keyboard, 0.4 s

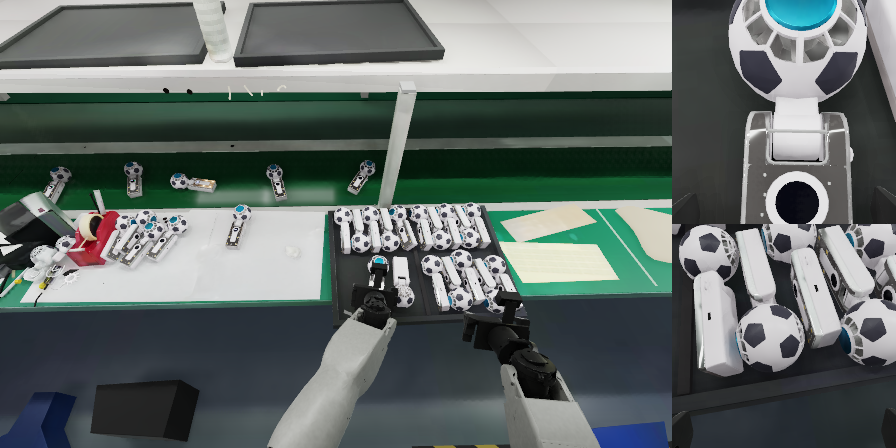R 363 715 286, 10 64 76, 99 0 -13, 89. L 113 827 413, 11 70 70, 99 0 -16, 79. Base. Camera 862, 0 78 63, 100 0 0

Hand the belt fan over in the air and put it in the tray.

R> x1 L> d2 r16 s7 l1
